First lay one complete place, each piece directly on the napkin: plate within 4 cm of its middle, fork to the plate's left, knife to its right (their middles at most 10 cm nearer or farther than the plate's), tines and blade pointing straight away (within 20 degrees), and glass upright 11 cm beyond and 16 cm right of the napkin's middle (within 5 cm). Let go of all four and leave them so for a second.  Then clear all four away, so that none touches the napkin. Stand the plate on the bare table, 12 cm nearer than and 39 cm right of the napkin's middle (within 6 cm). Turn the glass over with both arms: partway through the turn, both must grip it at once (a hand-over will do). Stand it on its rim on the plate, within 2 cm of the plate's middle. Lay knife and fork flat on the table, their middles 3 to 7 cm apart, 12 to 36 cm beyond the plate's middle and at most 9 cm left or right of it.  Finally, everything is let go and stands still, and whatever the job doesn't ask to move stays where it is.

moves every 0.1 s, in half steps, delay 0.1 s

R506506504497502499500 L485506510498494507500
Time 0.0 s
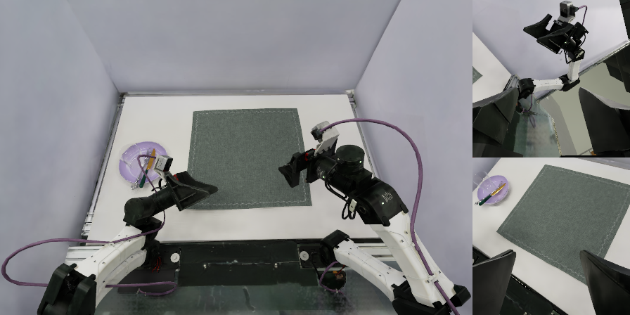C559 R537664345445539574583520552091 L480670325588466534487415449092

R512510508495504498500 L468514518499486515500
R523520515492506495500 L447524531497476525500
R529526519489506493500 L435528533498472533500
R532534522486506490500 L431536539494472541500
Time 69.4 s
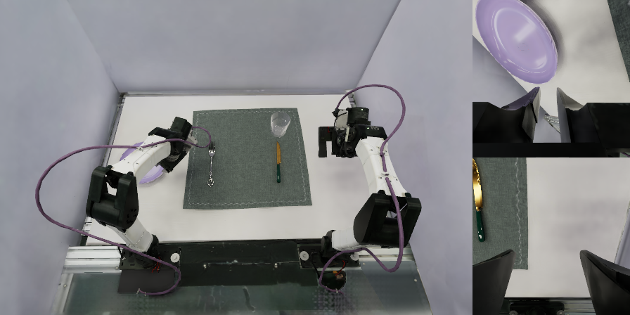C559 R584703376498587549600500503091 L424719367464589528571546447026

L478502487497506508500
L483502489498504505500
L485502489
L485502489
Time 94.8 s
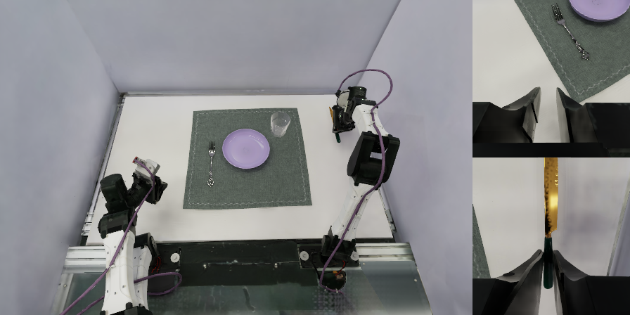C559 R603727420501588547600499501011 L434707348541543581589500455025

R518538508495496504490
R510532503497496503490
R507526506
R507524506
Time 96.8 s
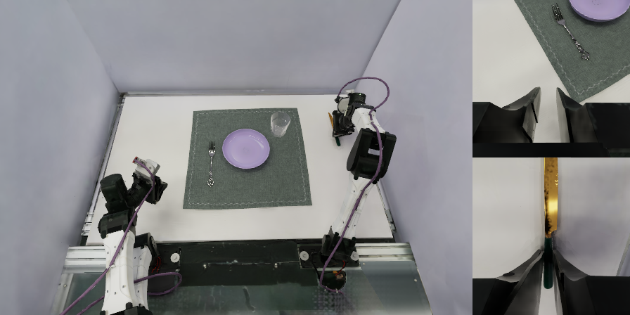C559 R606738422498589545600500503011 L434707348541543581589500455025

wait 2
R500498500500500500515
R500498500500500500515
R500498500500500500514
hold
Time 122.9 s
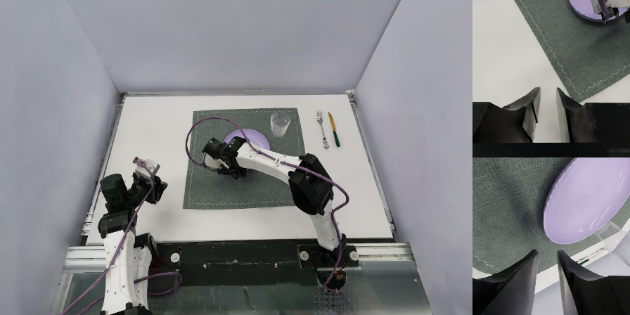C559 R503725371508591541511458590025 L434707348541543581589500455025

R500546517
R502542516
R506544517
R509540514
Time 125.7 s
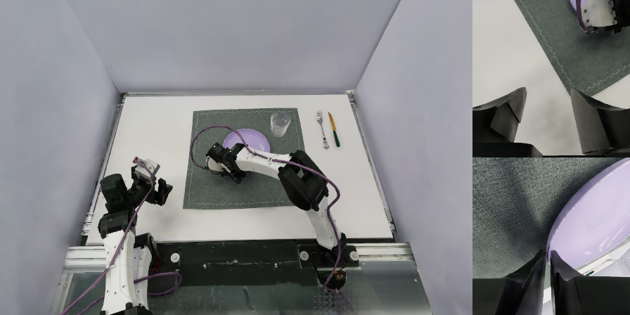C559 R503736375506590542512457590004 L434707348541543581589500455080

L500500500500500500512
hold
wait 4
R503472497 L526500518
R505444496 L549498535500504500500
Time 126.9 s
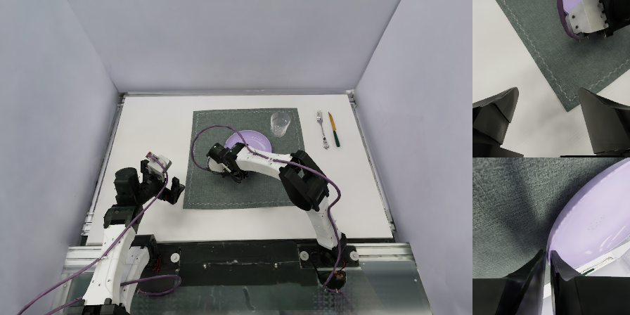C559 R506734373509592539511460591004 L444709352546545576586500449091

R525412480509508507496 L545488556508492499500
R537436469508512505496 L540480562512488498500
R554460456505514502496 L545468568516488496500
R569474444504518500496 L563456577519492495500
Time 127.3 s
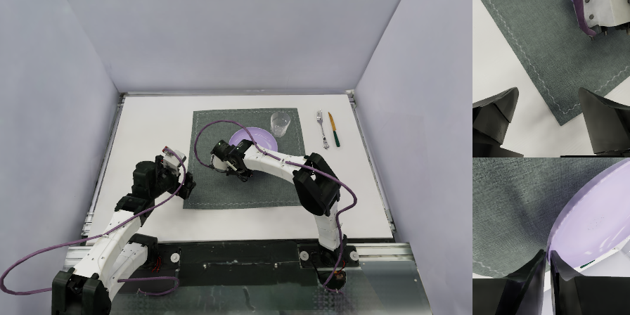C559 R512727368509592539515460590004 L453713357546550573585499447091

R552468461508516503496 L553454568518492496500
R551462470511518507496 L552450570519492493500
R557464476513518506496 L555446573521492492500
R572470471512520504496 L570450578519496493500
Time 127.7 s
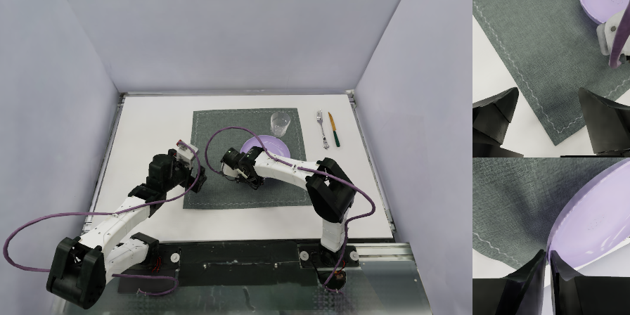C559 R522726359513592537520462590004 L462713364547550573584500446091

R558470483513518506496 L559456565517496494500
R560468501515520507496 L558454564516496492500
R567470513515520505496 L563454566518494491500
R582476514514520503496 L576454572516496492500
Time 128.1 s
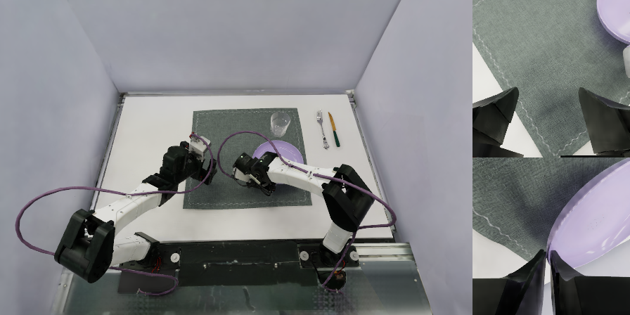C559 R533726355515592535527462588004 L471713372548549573583500445091

R564474516514516503496 L563460560514496492500
R562474517514514503496 L561460560514496492500
R563476521514512503496 L562458562514496491500
R581480521513514501496 L576460570514498491500
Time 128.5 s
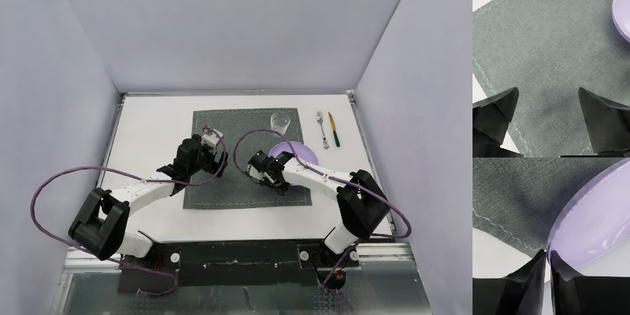C559 R545725354518592535536461585004 L481712379549548573582501443091

R565478520511510502496 L564464557512498491500
R563478519511508502496 L564464555512498491500
R563482519511508502496 L566462556512498491500
R578486515509510501496 L579460567512500491500
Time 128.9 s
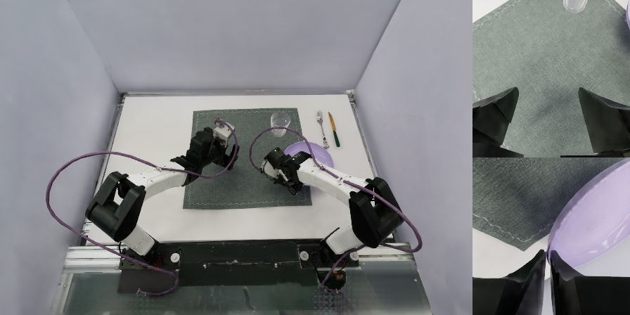C559 R557725354521592534543460581004 L491712386551547572581501442091

R563484515509508501496 L565466554511498494500
R561484515511506500496 L565468553511498494500
R561486515511506502496 L567470552509498495500
R575488512510508503496 L578470560509500495500
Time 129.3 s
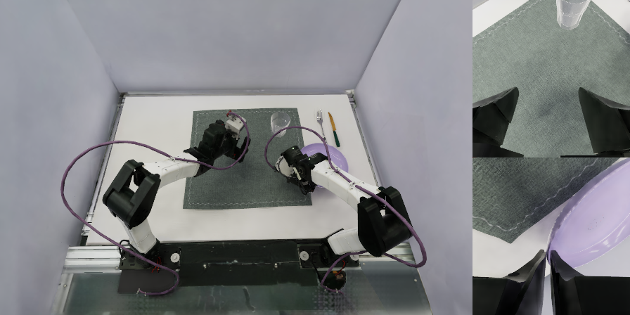C559 R569726353524592532548460578004 L501711394553544572580501440091

R563484515509508501496 L563476547507500495500
R552492519511504500496 L559484542
R546502519511502500496 L561486543501498497500
R555512516511504500496 L574482555503500497500
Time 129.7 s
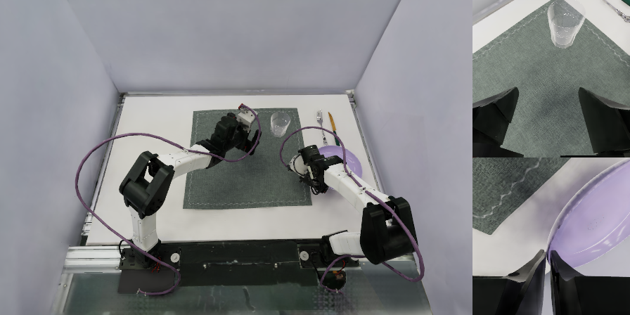C559 R580727352525592530554461575004 L511710402556542572579501438091

R546504519511504500496 L560486541
R527506526513500500496 L557492538
R509508531515496499496 L556492535500500500500
R506514528513496500496 L560484541
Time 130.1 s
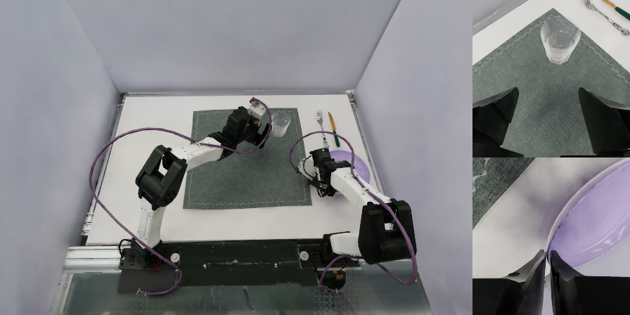C559 R586731351526592529556461573004 L521710409557541571577501437091

R507514525511498500496 L553488533
R506506528511498500496 L538492522
R504506528511498500496 L532492518500498500500
R502506527510498498496 L527492515
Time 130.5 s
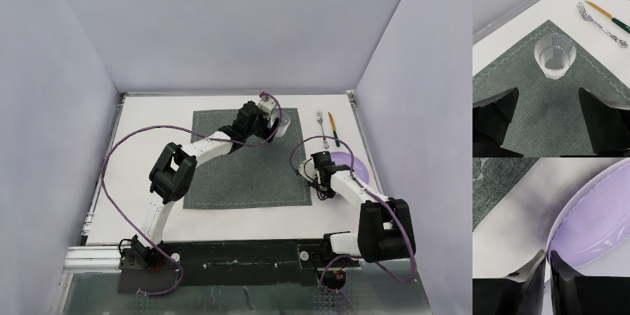C559 R587734351526592530556460573004 L529710414558541570576501436091

R501506525510498498496 L525490516
R500506523508500499496 L522490513
R500502523510500498496 L521488511500498500500
R501502525510500498496 L521486509
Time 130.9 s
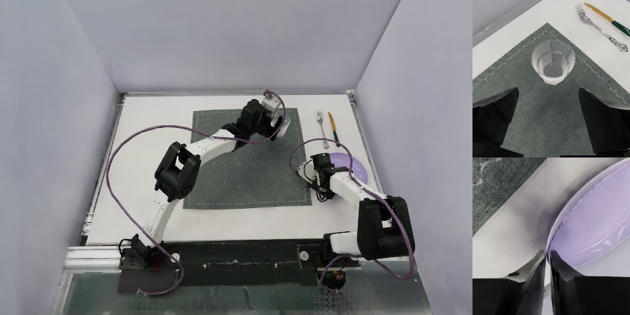C559 R587737351526592530556460573004 L531710416559541570576501435091

R502502523508500499496 L521486511
R503502520506500498496 L520488507
R503502518 L515490505
R501502515 L509490501
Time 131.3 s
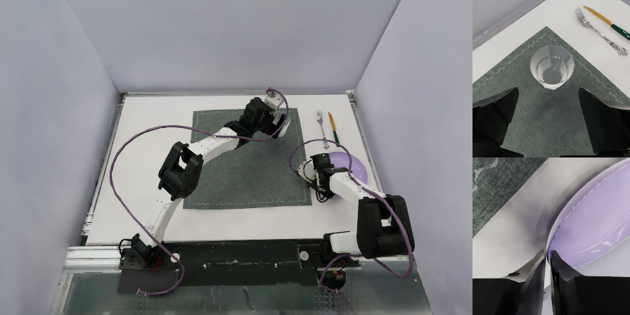C559 R587737353526591532556458572004 L534710418559541570576501435091

R500502513 L506488500
R498500511 L506486500
R498500511 L507484502
R498500511 L507486502
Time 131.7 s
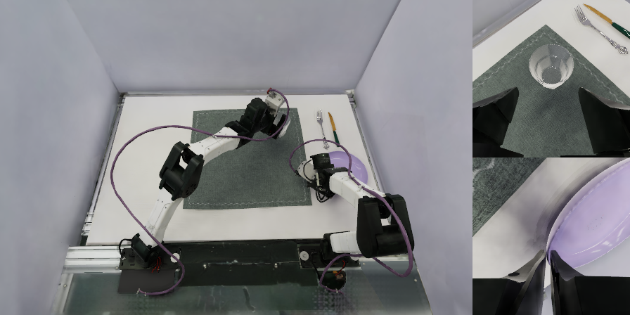C559 R588737353527591533556458571004 L534709417558541570576502435091

R498500511 L504490500
R499500509
R498500505
R497500503 L496502501
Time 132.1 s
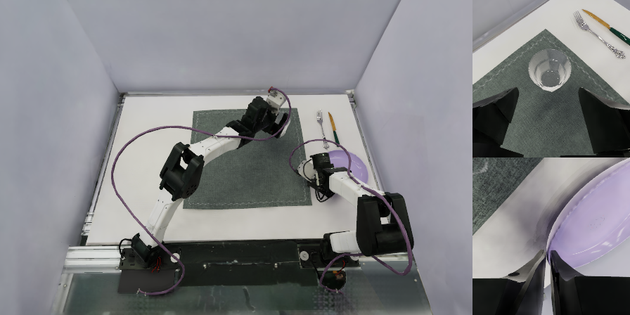C559 R588737354528590534556456571004 L535708418558540571577502436091

hold
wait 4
R496498501501498502521 L501526504
R496498501501498502521 L507550508
R495476498501498502519 L512578515
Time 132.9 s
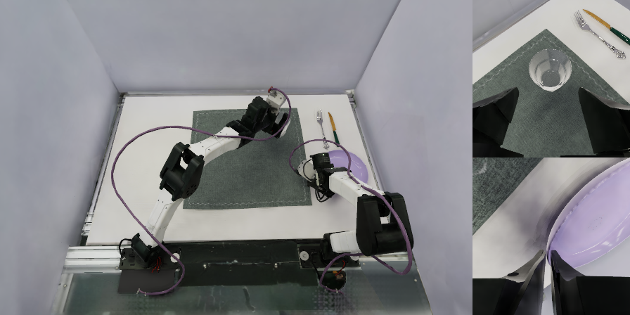C559 R588738354527590533556457571023 L535710418558541571577502436091

R494450496 L518594519
R493420492 L523586526
R490396495504500500500 L529566532505502496500
R477392507509498512500 L535530540508502493500
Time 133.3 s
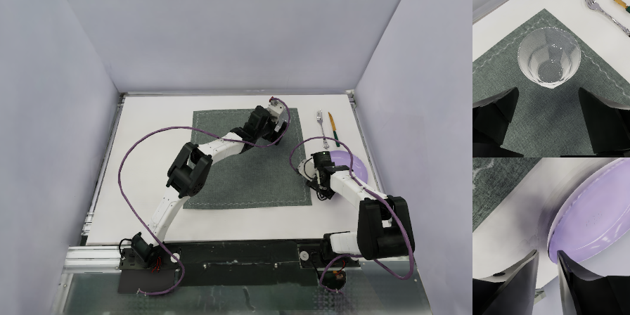C559 R587731354526590535556457571024 L536729419556547569577502436091

R466406506508496521500 L538498545511502489500
R467430504504496522500 L533480537511502489500
R464444507505494524500 L526480529510502492500
R465454509505496524500 L520492520505502496500
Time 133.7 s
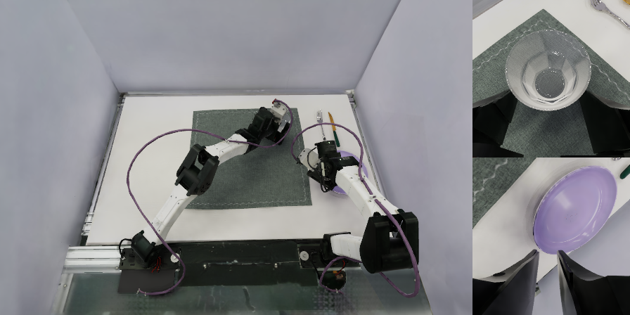C559 R583720357517591539557459571024 L541730425558542570577502436091

R466456513507496523500 L515500518
R471456515508496522500 L512506515
R477462513509498518500 L507508508
R483466511508500516500 L504502505
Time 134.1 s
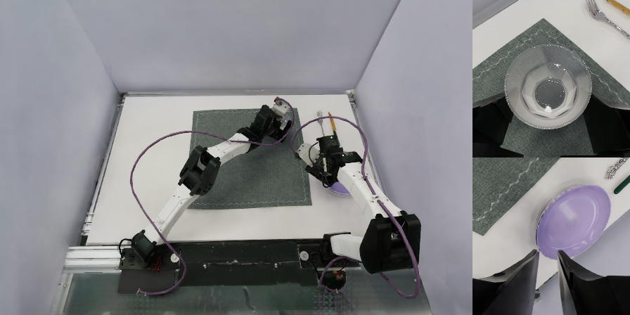C559 R578716360506591541559464572024 L544731428558540571577502436091

R485466510508500514500
R485464510507500512500 L503494501
R485464512509500512500 L503492503
R485466510509500512500 L503492503
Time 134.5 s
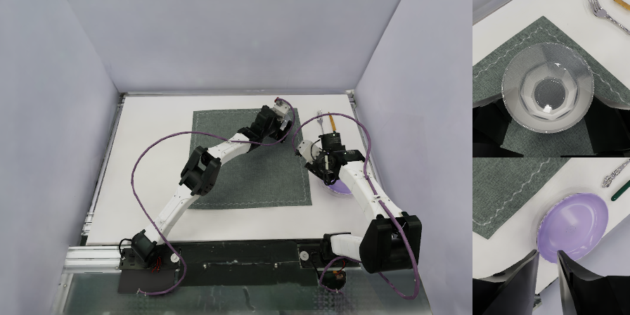C559 R576714361500590543560466572024 L544731428558541571577502436091

R488470507506500511500 L503494503
R492472507507502508500
R496472506507502506500
R497476503506502504500 L499504498
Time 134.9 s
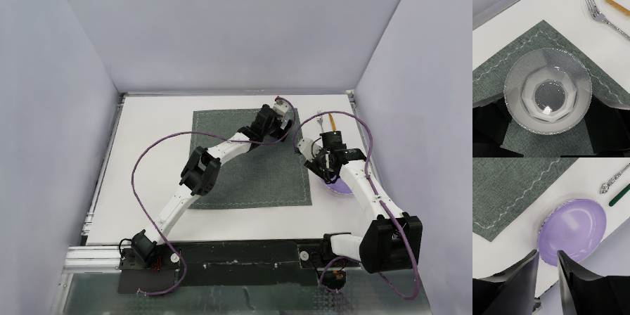C559 R575713362498590543560467573024 L544731428558540571577502436091

R499476503506502504500
R499476503505502502500
R499476503505504502500
R499478503505502502500
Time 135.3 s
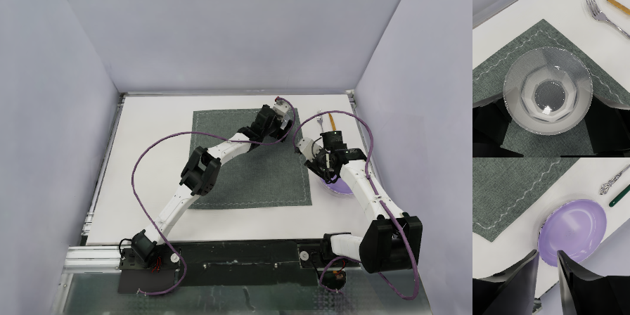C559 R575712362497590544561467572024 L544731428558540571577502436091

R500484500
R499492498
hold
hold
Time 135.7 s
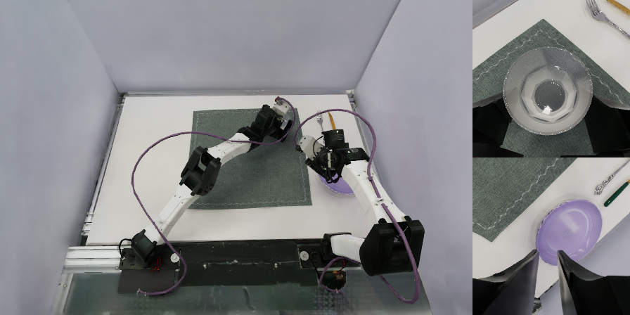C559 R575710362497589545561466571024 L544731428558541571577502436091

hold
hold
hold
hold
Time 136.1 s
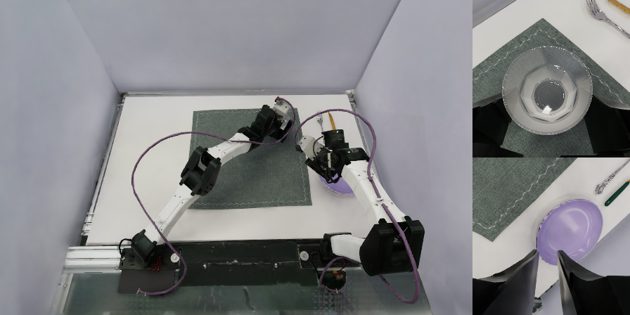C559 R575710362497589545561466571024 L544731428558541570577501436091

L501496502
L501494502
L501494502
R495498504501500504540 L503494501501500497494
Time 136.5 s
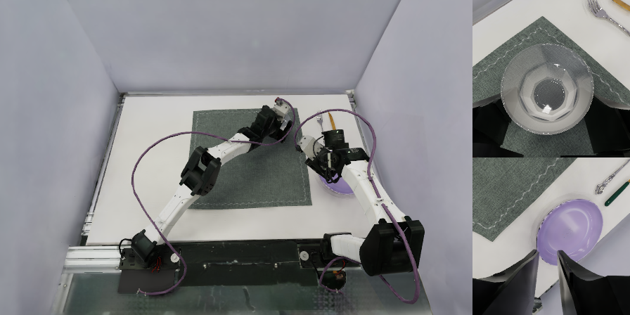C559 R575710362497589545561466571024 L544732428558541570577501436091

R492496507504498509540 L501494502502500499494
R486492514506496517540 L501494502502500499488
R482490520508494522529 L501494502502500499488
R473484525512492525524 L502466499497498493488
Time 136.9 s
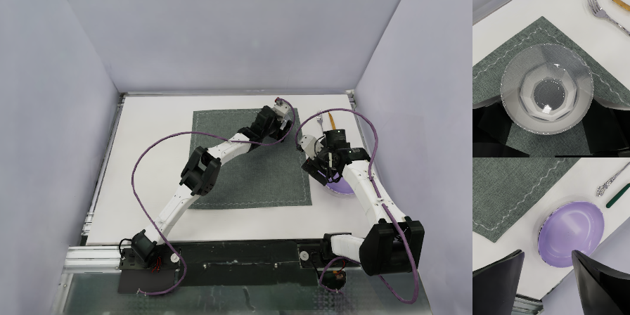C559 R574710363490588546564470571085 L544732428558541570577501436077

R467480532517490528512 L501436497491498488488
R464478535518488532500 L498412490483496477488
R464478535518488532500 L497388482472496466494
R464478535519488533500 L495378474466494455494
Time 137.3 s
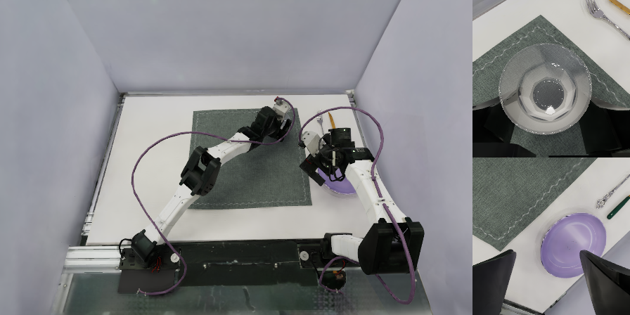C559 R571708365479585549566475571091 L545731426560544567577494436076

R462476536521486533500 L488374475466492449494
R462476536519486533500 L484386474465492447504
R463478533519488533500 L488402473464492445500
R461480532517488534500 L492412473466492444500
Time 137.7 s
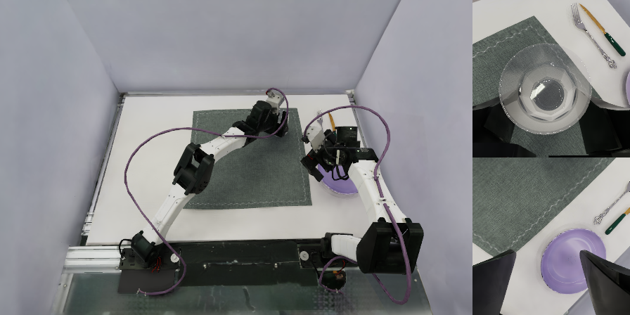C559 R567705370464575555566480572091 L542722420566545561575464445076

R461484532518488536500 L496416472465492442500
R460488530516488537500 L498410471469492441500
R461492527513486536500 L499400475470492439500
R462498523512486536500 L498392477472490438500
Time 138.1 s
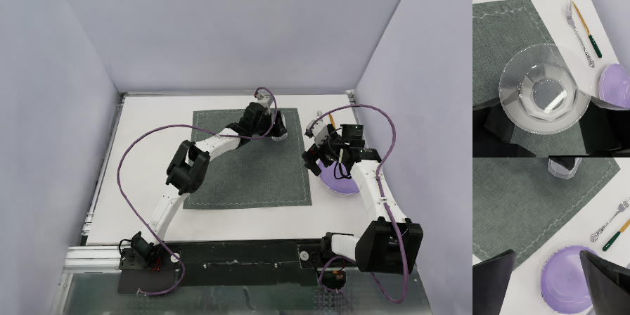C559 R563701374452565559567483573091 L540722415570544556570443457076

R461500521512486536500 L499388479474490437500
R460500519512486536500 L496390478474490437500
R461496521513486536500 L496392478473492440500
R461494521513486536500 L496394478473492440500
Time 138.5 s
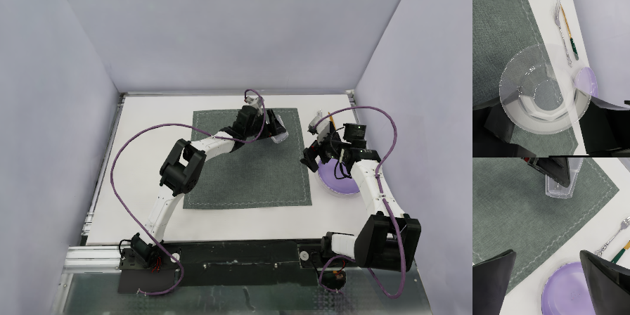C559 R559699377441554560565489575091 L539718410576538553557422474076

R464494522513488536500 L494396479473492440500
R463494520513488536500 L492398478472492438500
R463492520513488536500 L491398476472492438500
R465490520513486536500 L491396476472492438500
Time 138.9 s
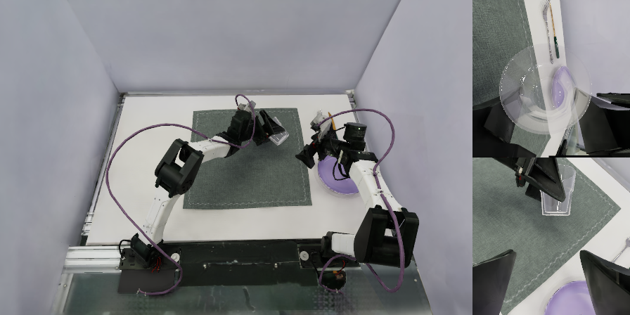C559 R555697381431540560564495577091 L538715405580531551540409493076

R467488521515488533500 L490396478476492441500
R475494514512490525500 L493398488484494453500
R478496508510490522500 L494402489487494456500
R481496505509492518500 L495406491491494460500
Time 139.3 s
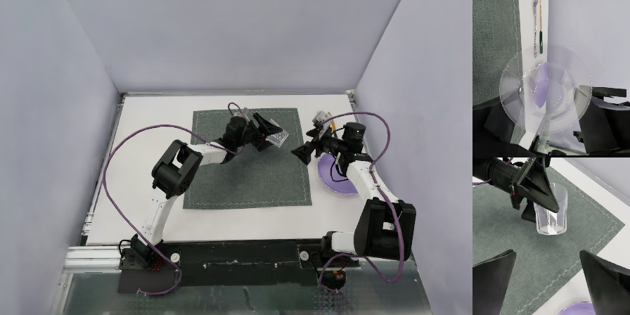C559 R552695384425528560562499579091 L537711402583523551522403508076

R482500504508492516500 L491414488490494461500
R484506504506492515500 L491420488491496465500
R485506501506492515500 L493420488492496467500
R485508501503494514500 L495420487492496467500
